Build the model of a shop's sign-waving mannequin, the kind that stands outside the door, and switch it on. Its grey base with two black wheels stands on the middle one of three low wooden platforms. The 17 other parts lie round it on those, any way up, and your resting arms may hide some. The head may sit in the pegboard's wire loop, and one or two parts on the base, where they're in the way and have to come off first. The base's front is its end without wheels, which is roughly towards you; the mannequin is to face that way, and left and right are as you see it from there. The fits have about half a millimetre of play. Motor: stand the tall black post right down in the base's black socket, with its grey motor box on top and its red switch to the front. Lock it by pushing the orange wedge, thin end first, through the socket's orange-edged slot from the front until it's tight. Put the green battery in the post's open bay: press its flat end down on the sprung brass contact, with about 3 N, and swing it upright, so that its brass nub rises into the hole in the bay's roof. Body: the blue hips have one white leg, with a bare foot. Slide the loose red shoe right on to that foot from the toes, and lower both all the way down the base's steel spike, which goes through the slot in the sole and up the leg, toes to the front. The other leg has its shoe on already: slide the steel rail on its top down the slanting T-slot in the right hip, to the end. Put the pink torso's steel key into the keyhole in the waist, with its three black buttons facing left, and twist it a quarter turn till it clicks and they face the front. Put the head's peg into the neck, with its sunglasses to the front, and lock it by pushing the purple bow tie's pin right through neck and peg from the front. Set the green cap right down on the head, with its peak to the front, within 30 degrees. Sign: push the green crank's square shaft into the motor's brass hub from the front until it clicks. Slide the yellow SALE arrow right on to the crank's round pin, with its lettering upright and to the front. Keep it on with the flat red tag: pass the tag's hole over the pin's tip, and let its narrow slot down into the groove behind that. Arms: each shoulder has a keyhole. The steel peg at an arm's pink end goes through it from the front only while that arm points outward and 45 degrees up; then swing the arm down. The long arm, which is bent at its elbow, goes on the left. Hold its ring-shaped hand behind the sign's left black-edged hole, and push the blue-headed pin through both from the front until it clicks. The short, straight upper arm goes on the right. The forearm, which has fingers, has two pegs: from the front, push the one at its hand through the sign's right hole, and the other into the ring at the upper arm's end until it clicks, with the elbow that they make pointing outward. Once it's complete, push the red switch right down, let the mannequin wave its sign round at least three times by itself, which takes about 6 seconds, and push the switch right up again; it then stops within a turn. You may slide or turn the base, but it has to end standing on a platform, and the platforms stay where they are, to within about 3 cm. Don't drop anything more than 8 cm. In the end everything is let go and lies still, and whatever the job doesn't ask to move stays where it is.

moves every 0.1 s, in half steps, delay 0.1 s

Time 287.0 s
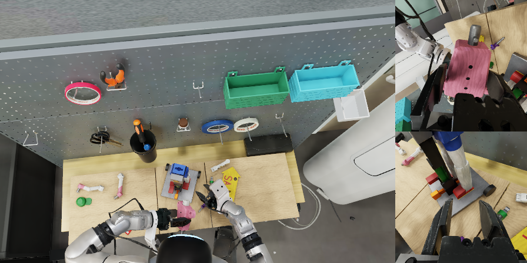C569 R500780300427548549567535565037e549747237 L490770274585551510450574546057e417729246

R481430449438474541500 L500498504
R481430449438474541500 L500498504
R483428450439474543500 L500498504
R483428450437474544500 L500498504
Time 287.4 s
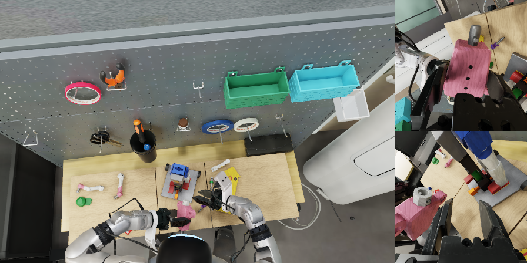C569 R496769292411541519545570555037e552744243 L490770274585552510450574546057e417729246

R491440460447480536500 L499498503
R492450468458484528500
R498470483477492516500
R502482495489496510500
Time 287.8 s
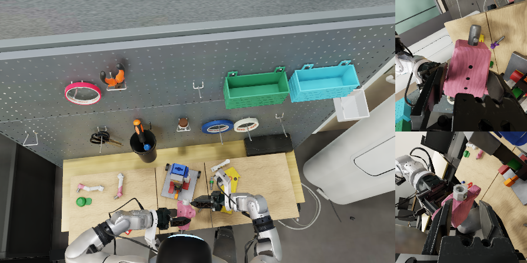C569 R495761286404529500527588538037e552742248 L490770274585551510450574545057e417729246

R504488503496500505500
R503490505
R502492504
R501492506
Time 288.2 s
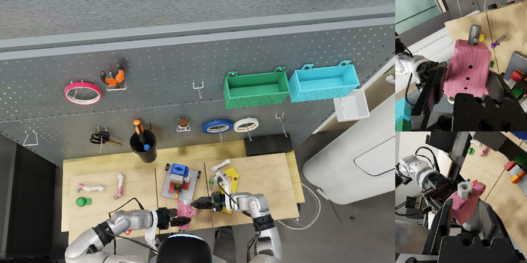C569 R495761286404528499526589537037e552741249 L490770275585551510450574546057e417729246

R501492506
R501492506
R501490506
R501490506
R501490506
R501490506
R501490506
R501490506
R501492506
R501492506
R500494504
R500494504
